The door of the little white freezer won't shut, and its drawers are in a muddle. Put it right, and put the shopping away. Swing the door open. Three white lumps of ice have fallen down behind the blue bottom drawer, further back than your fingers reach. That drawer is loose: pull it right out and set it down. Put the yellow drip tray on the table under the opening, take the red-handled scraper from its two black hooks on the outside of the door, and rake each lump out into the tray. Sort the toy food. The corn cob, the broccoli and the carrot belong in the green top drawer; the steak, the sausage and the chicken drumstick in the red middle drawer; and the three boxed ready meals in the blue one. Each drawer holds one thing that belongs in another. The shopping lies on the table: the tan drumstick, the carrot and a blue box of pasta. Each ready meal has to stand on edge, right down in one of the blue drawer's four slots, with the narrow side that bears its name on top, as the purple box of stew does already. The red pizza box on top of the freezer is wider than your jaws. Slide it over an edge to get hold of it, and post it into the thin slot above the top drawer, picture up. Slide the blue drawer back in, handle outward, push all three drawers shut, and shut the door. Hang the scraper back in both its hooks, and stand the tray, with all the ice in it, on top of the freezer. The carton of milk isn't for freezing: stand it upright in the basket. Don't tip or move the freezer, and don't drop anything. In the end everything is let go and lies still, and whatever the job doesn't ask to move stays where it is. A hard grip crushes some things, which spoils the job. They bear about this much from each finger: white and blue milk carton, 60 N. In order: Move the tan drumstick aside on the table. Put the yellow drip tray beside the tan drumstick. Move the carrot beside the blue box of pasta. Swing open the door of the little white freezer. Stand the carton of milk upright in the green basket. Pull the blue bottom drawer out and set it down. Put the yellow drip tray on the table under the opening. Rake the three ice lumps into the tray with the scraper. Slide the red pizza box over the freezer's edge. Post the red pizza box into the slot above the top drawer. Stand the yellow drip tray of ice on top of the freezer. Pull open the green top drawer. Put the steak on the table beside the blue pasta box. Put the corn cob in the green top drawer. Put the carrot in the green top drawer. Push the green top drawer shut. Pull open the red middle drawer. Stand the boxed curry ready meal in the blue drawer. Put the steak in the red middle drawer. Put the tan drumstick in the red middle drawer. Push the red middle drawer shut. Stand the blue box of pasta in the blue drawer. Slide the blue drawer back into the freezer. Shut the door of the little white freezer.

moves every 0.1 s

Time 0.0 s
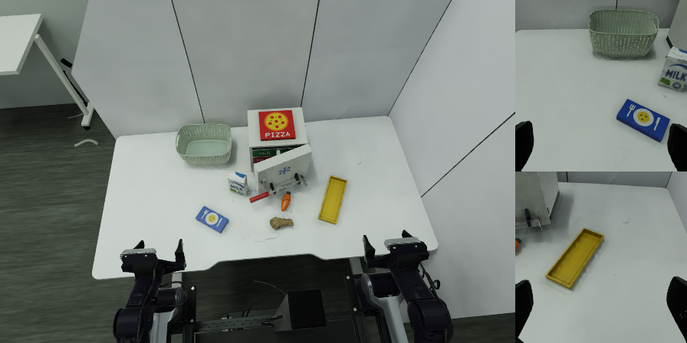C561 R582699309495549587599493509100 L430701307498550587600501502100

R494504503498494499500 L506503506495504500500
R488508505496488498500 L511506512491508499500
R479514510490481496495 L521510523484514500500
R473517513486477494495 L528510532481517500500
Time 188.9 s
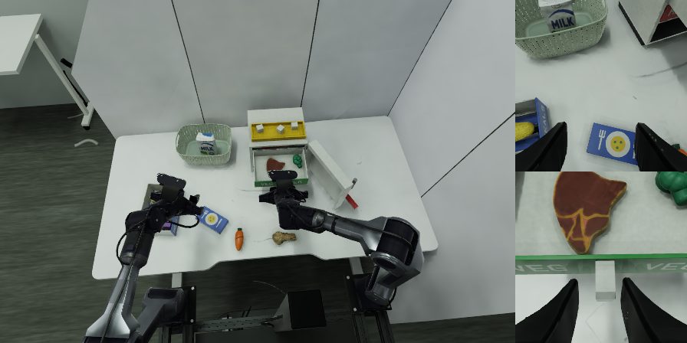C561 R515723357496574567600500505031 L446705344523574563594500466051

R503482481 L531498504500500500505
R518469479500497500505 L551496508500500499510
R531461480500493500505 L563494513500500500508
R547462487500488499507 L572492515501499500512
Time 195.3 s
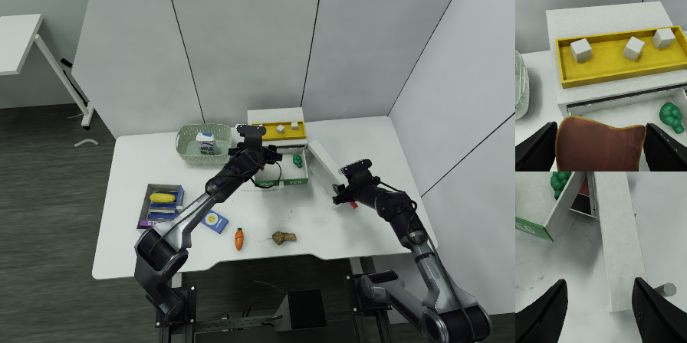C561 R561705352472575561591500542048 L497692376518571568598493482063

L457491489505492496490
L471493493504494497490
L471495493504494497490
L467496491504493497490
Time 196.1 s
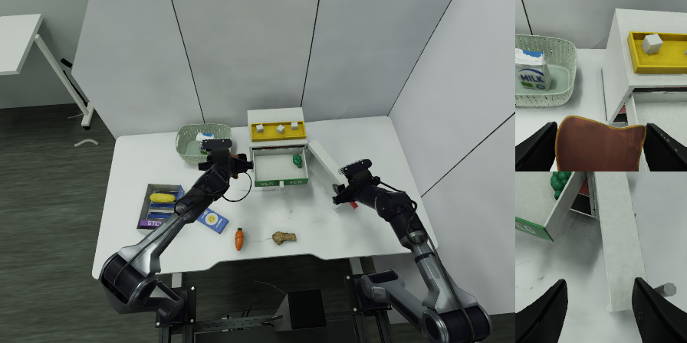C561 R561705352472575561591500542048 L476693370510566574599489496063

L469521497500493498490
L478527502498494500490
L488532506497495501490
L495536509496496502490
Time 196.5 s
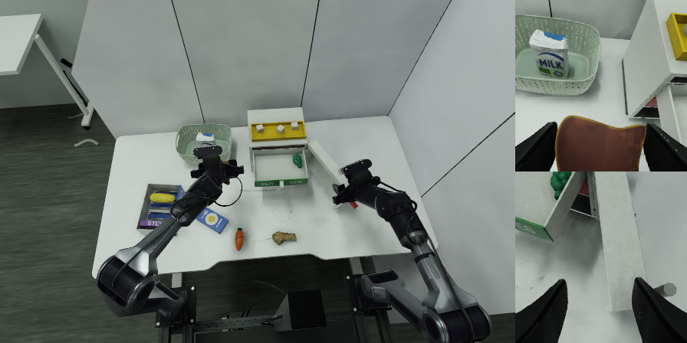C561 R561705352472575561591500542048 L468703370505569572599489503063

L498527507497498502490
L501528508496499502490
L503532510495499503490
L504540512494498503490
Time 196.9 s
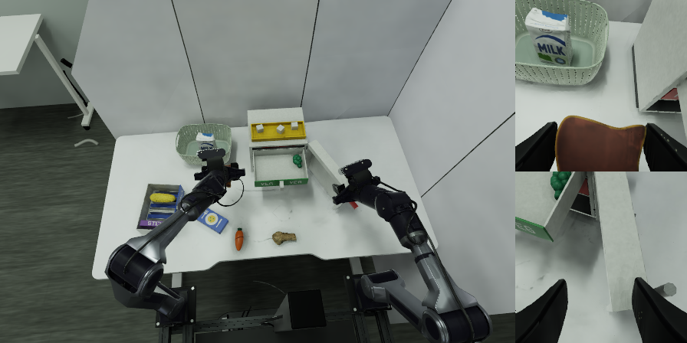C561 R561705352472575561591500542048 L468714373502573568600493505063

L503528508496499502490
L503527509496499502490
L503531510496499502490
L504539512495498503490
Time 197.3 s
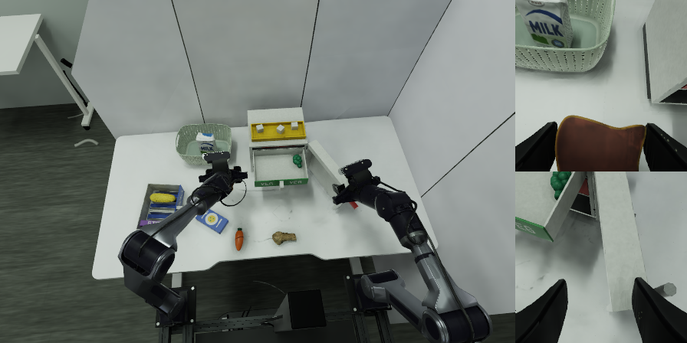C561 R561705352472575561591500542048 L469726375499578563600496506063

L503526510497498501490
L504524511497499501490
L505527513497499501490
L506534515496499501490
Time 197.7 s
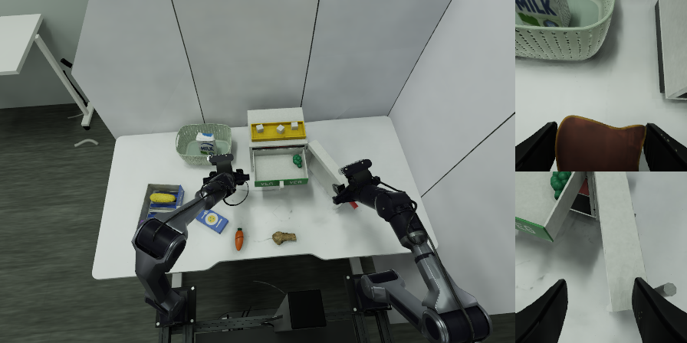C561 R561705352472575561591500542048 L470737378497582558600499507063

L505524511
L504523509499499500490
L504522509500499500490
L504523509500499500490
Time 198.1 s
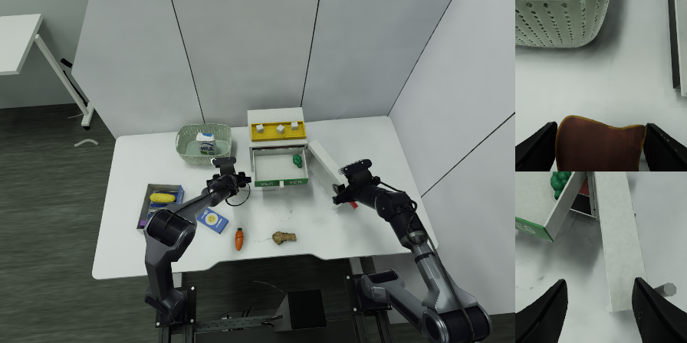C561 R561705352472575561591500542048 L470747379496584555600500508063

L503521508
L503516507
L502512506
L502509504501499499490
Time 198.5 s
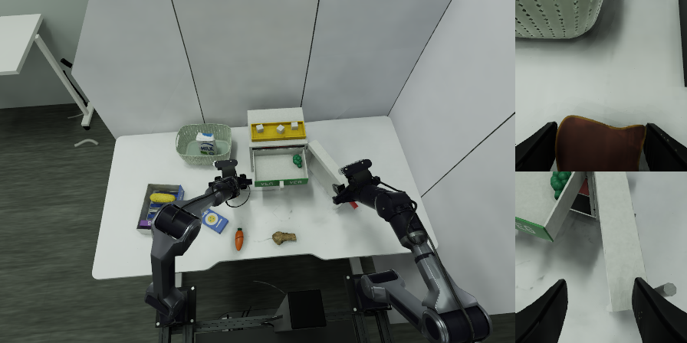C561 R561705352472575561591500542048 L471753381496584555600500508063

L501508503
L500509502
L500509502
L500509501
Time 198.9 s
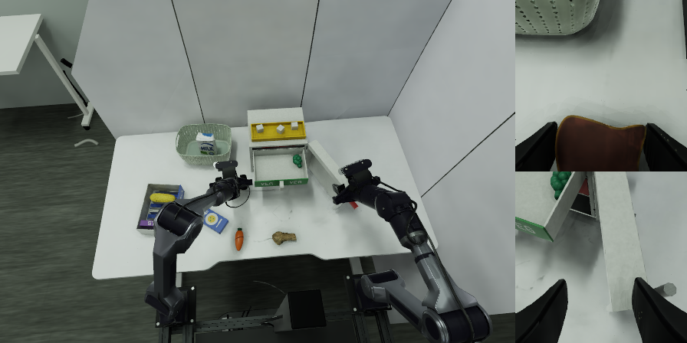C561 R561705352472575561591500542048 L471756382496584555600499508063

L500508500
L499505500
L499503499
L499502499
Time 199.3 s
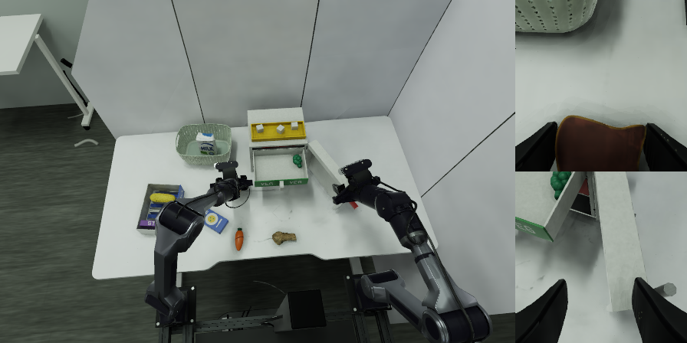C561 R561705352472575561591500542048 L471757382496583555600499508063

L499502499
L499501499500499501514
L499501499499499501512
L499501499499500501509
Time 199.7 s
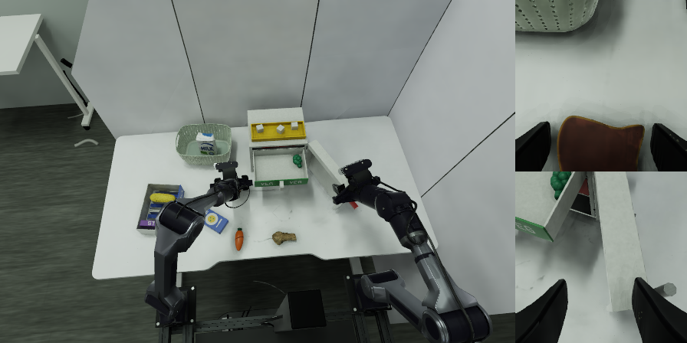C561 R561705352472575561591500542048 L471758382496583555600499509074

hold
hold
hold
hold
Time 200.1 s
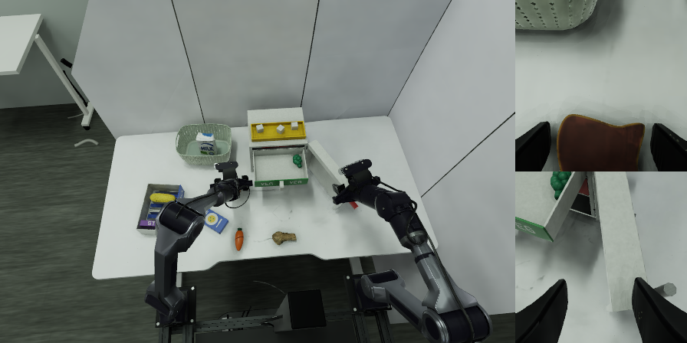C561 R561705352472575561591500542048 L471758382496584555600499508074

hold
hold
hold
L499483501
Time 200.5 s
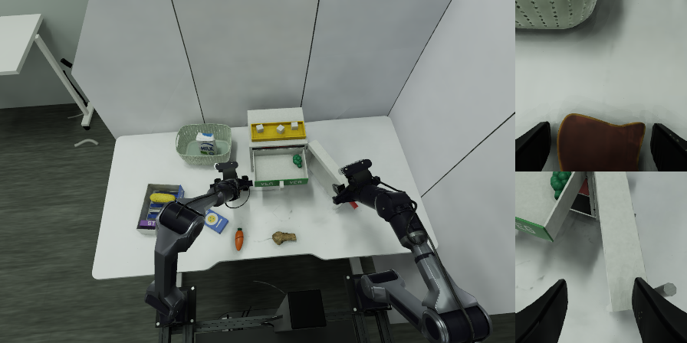C561 R561705352472575561591500542048 L471758381496584554600500508074

L499468500
L481461493501489500500
L463461486501478499500
L446470480501469499500
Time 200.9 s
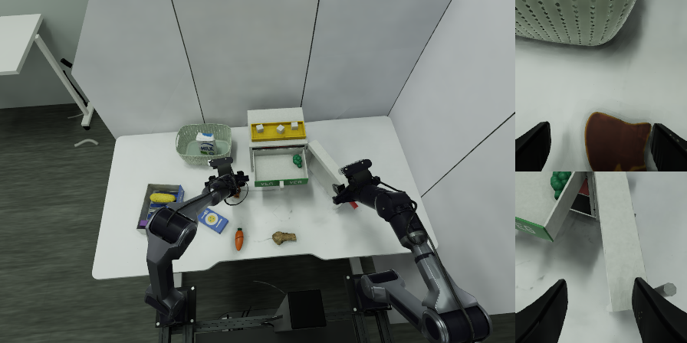C561 R561705352472575561591500542048 L467748380491584554599500517074

L437479476500465499500
L434483474500463499494
L435483473500463499494
L436483473500463499494
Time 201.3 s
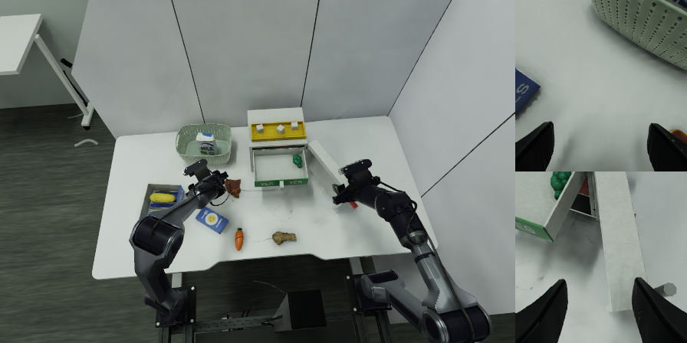C561 R561705352472575561591500542048 L445741371469584545582500558068

L436483472500463499500
L437483472500464500500
L439484472500465500500
L450486476500471500500
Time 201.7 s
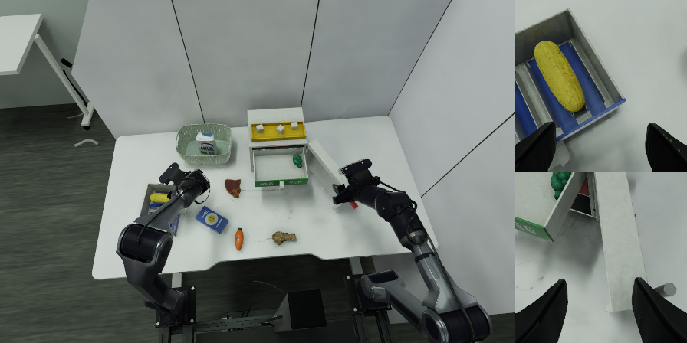C561 R561705352472575561591500542048 L425735362454584529554500584066

L460489480500476500500
L477493487501486500500
L489495494501493500500
L496496498502497500500
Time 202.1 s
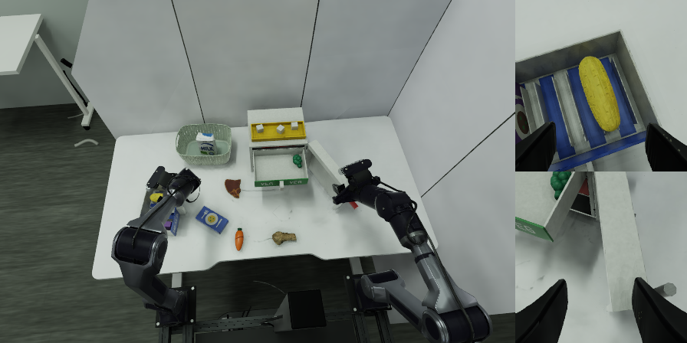C561 R561705352472575561591500542048 L418734358450584521540501591066

L498497499
L498497499
L498497499
L498497499
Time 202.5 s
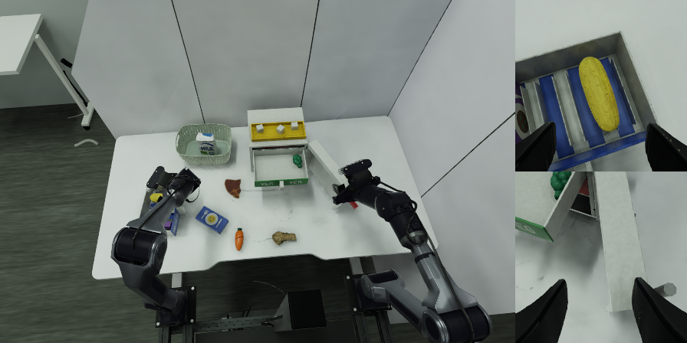C561 R561705352472575561591500542048 L418733358450584522539499592066

L498499499
L498500499
L498500499
hold
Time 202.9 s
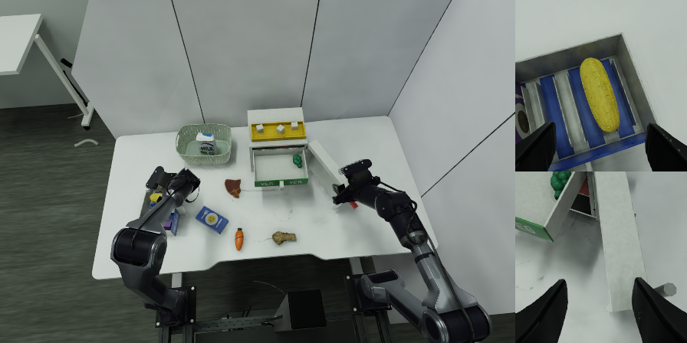C561 R561705352472575561591500542048 L418733358450584522539499592066

hold
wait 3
L495509502
L489518505
L486527508500499499493
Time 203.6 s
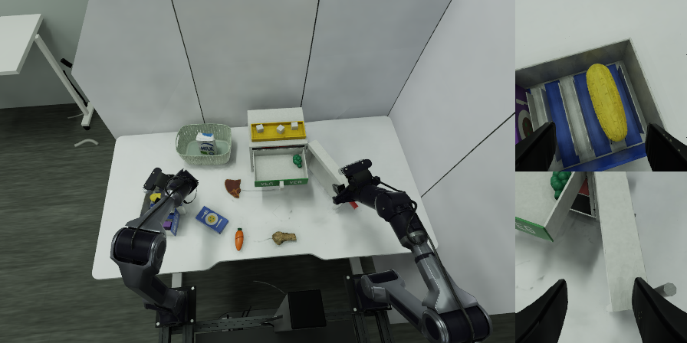C561 R561705352472575561591500542048 L414735358449583520537501593065

L486532511500500499493
L486534512
L486534512
L487531511501500499500
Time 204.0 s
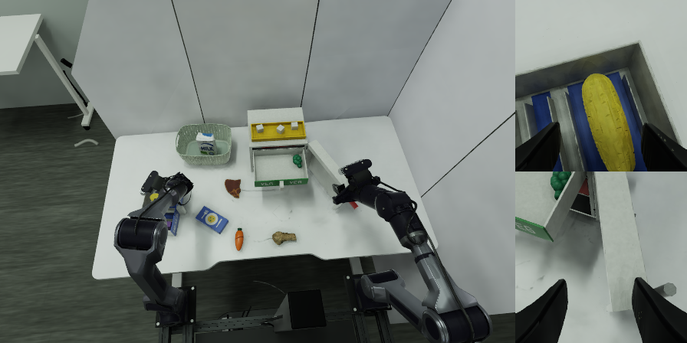C561 R561705352472575561591500542048 L408745360448583520537501593060

L488529511
L494520508
L499512505
L502507503
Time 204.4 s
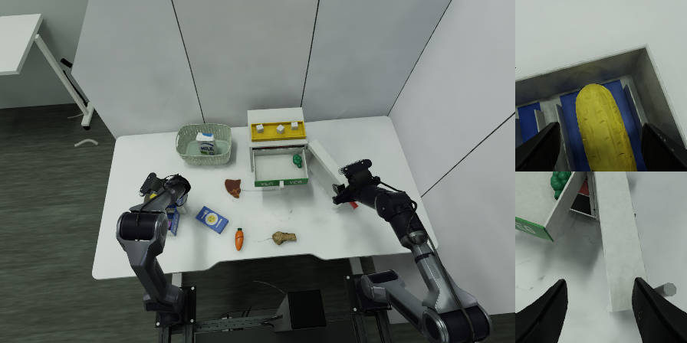C561 R561705352472575561591500542048 L405750362448583520536500593060

L503505502
L503505502
L503506502
L502505501500500498460
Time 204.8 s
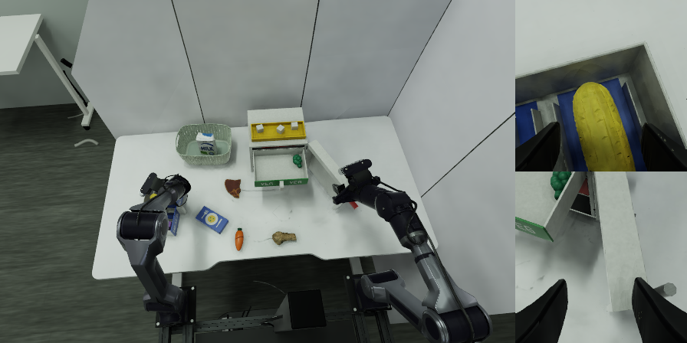C561 R561705352472575561591500542048 L406751362449584520537500593052

L502503501500500499460
L501501500500500499460
L500501499500500500468
L500501500500500500468
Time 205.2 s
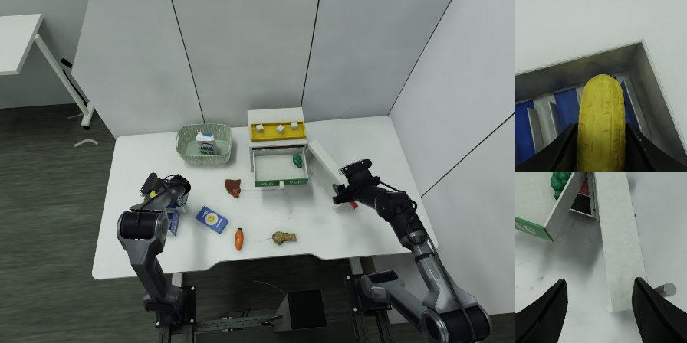C561 R561705352472575561591500542048 L406751363449584521537499593032

L500501500500500500469
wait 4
L500485499
L500470499
L502455499
L503444501500501500490
L516451502500506499490
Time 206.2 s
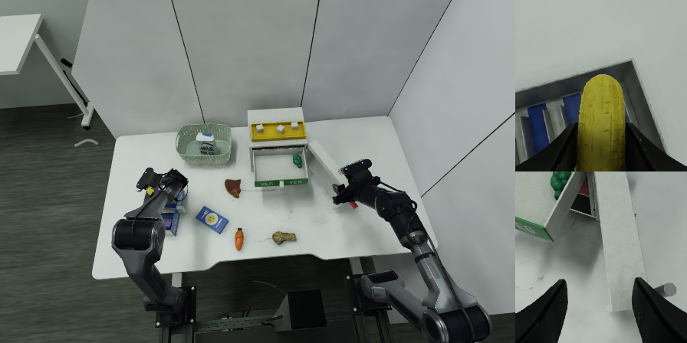C561 R561705352472575561591500542048 L407740362450584521538499593032

L529463503500512498490
L539473504501515498490
L543476505501516498490
L544476505502517497490
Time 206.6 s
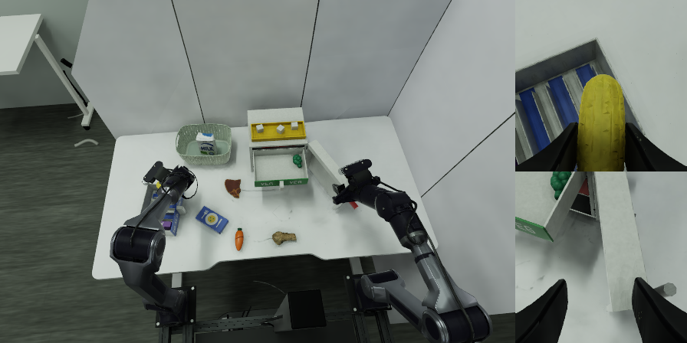C561 R561705352472575561591500542048 L418733364456586528552499586032

L543475505502516497490
L543475505502516497490
L544475506502517497490
L544475505502517497490
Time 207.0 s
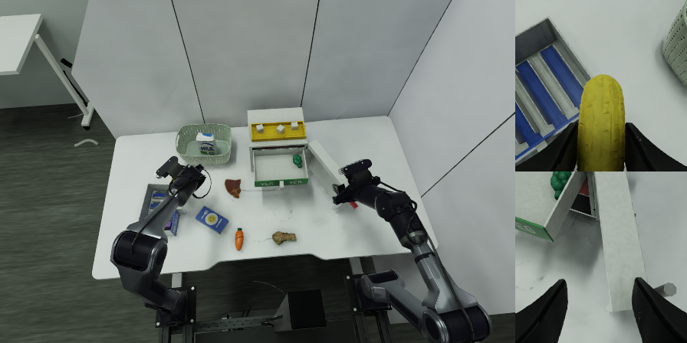C561 R561705352472575561591500542048 L432729366465587536566496575032

L545475504503517497490
L545474504503517496490
L545474504503517496490
L532479503502511497490
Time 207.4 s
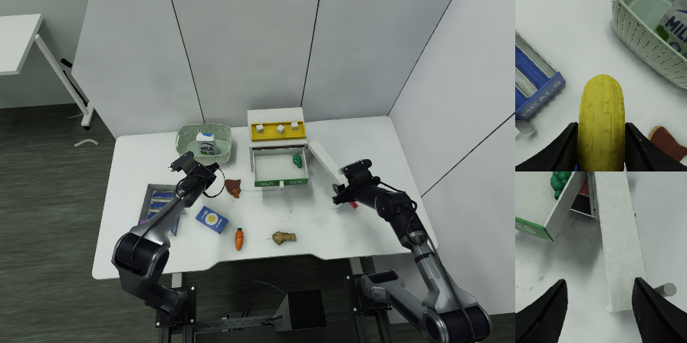C561 R561705352472575561591500542048 L445724368475587543579492561032

L532479503502511497490
L536478503502513497490
L543476503503516497490
L534481502502512498490
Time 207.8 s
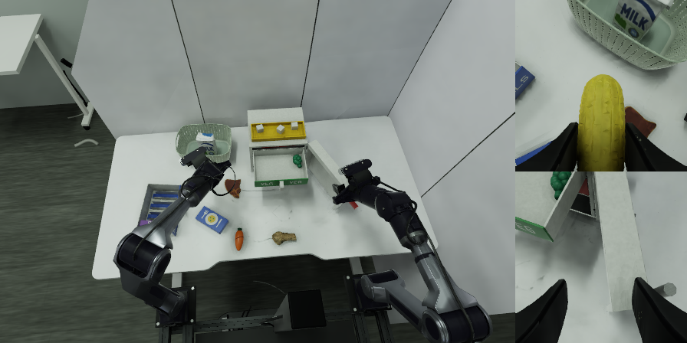C561 R561705352472575561591500542048 L456719369484587547586489550032

L534481502502512497490
L537481502502513497490
L544479502502515497490
L536482502502512497490
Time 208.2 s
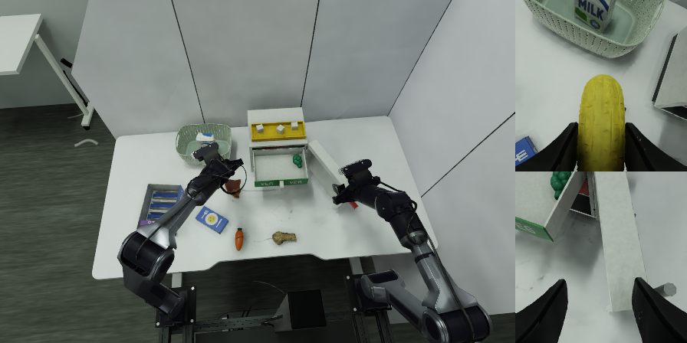C561 R561705352472575561591500542048 L467715371492586550591486538032

L536482501502512497490
L538481502502513497490
L544479502502515497490
L536482501502512498490
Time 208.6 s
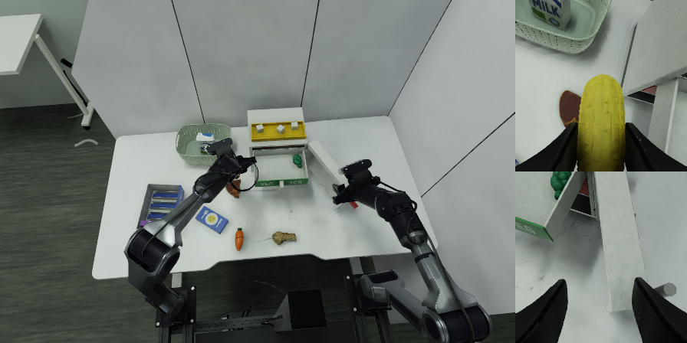C561 R561705352472575561591500542048 L478711372501585552595483526032

L536484500502512498490
L540484500502513497490
L546483501502515497490
L537485500502512497490
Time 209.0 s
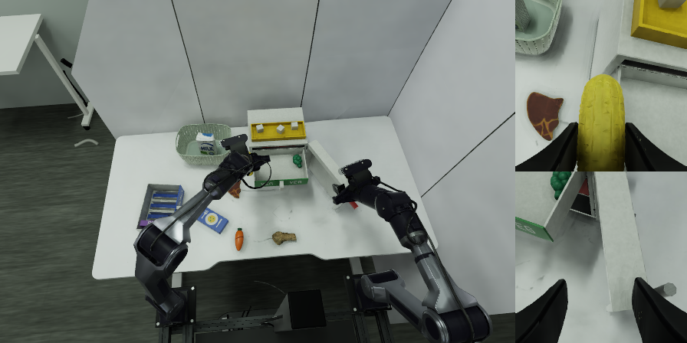C561 R561705352472575561591500542048 L490709374510584553597480513032

L537487500502513498490
L540489500502513498490
L547488500502515497490
L538489499502512497490
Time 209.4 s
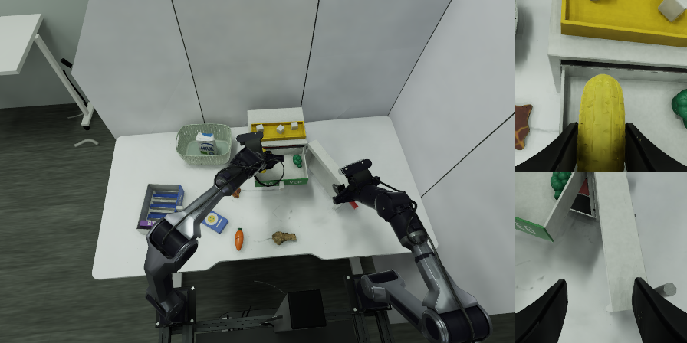C561 R561705352472575561591500542048 L502708375518584552598479500032

L538491499502512497490
L541493499502513497490
L547494500503515497490
L537493498503512498490
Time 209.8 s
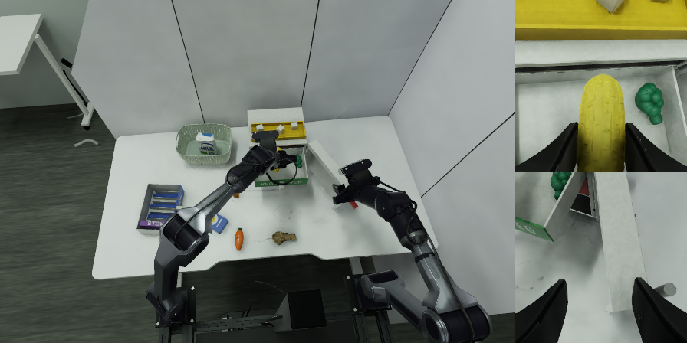C561 R561705352472575561591500542048 L514709377526583550597477488032

L527502498502509498490
L519509498502506497490
L516511499503505497490
L514507499503504497490
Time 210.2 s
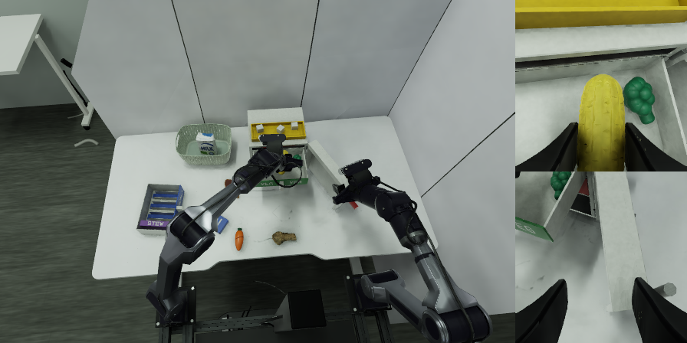C561 R561705352472575561591500542048 L518715377528583549596477483032

L511506498502504497490
L509504498502503497490
L508503498502502498490
L507501499502502498490
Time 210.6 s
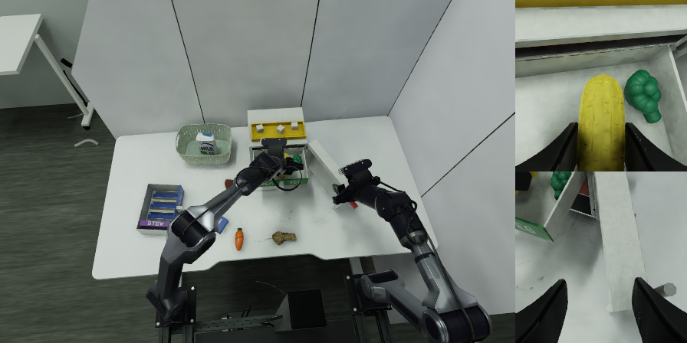C561 R561705352472575561591500542048 L519719377529583548596477482032

L507500499502502497490
L507500499502502498490
L507500499502502498490
L506499499502501498490
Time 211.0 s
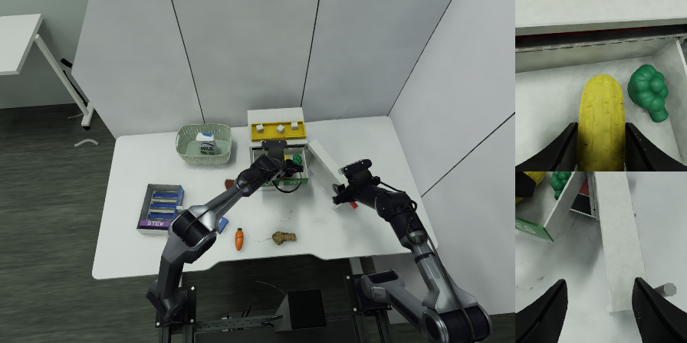C561 R561705352472575561591500542048 L520722377530582548595477481032

L506496499502501498490
L505495499
L505495498
L505496498
L505495498501501499514
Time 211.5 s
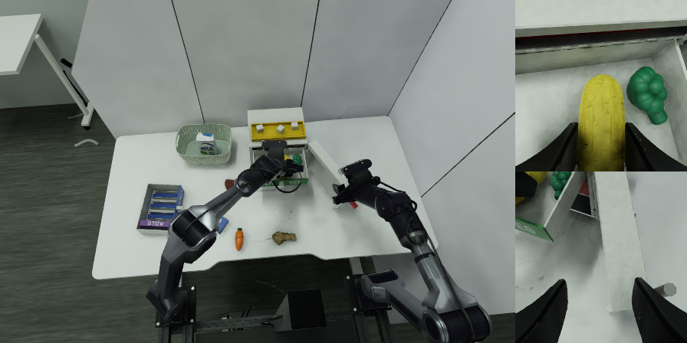C561 R561705352472575561591500542048 L520722377530582549595477481033

L505495498501501499509
L504496498501501499507
L503496499
L502496500
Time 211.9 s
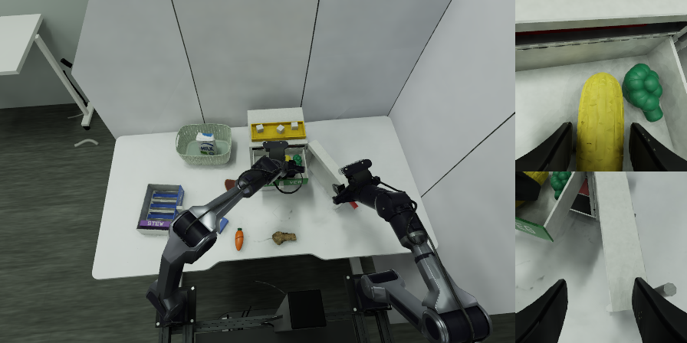C561 R561705352472575561591500542048 L521722377530582549595476480042

L501496500
L501496501
L500497501
L500497501
L500497501
L500497500
L500497501
L500498500
L500498500
L500498500
hold
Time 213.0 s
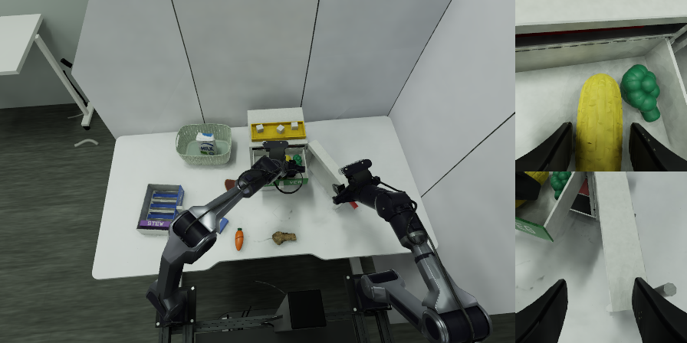C561 R561705352472575561591500542048 L521721377531581549595476480042

hold
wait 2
R486501494499501500500 L500486500
R471502489497502500500 L499472500
R454505482495504500500 L487464494501501501500
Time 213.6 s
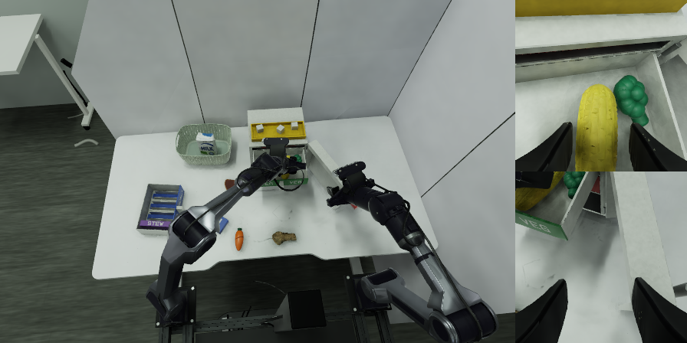C561 R554705349472576559591501541048 L521716377532580551595475480042

R446508478495506499500 L474464488
R441515477494508498500 L455478481501502504500
R441520477494509497500 L440494476502502507500
R442526478494509497500 L432505474503502508500
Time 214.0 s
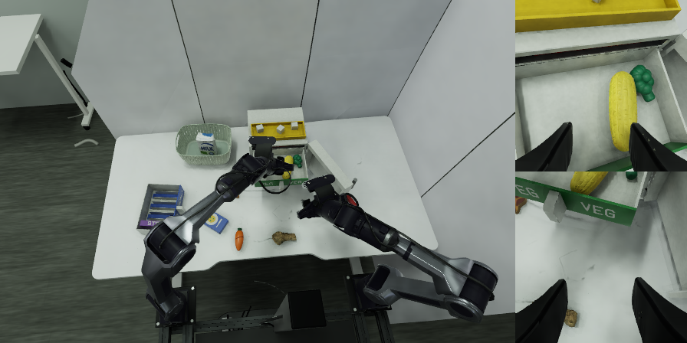C561 R534711340477580555594503535048 L508706370530580552595479477042

R442529478494509497500 L432506476504503507500
R443532479495508497500 L432503477505503506505
R443533479495508497500 L432502477505503506505
R443534479496507497505 L433502476505503506505
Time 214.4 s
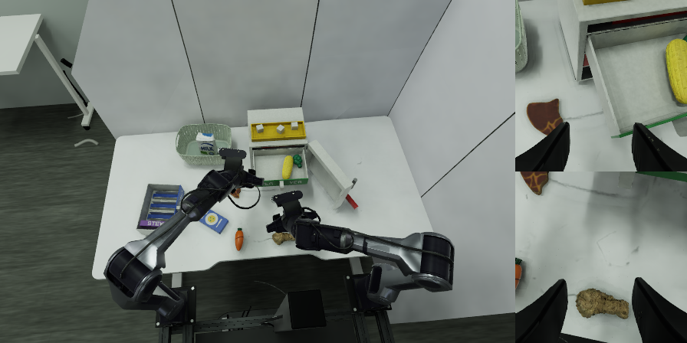C561 R514722331483585551596503527049 L485705361526578557596487473046

R443534478496507497505 L434502475505503506500
R444534478496507497500 L435502475505503505500
R443534478496507497500 L434502474504503505500
R445533478495506497500 L437503475504504505500
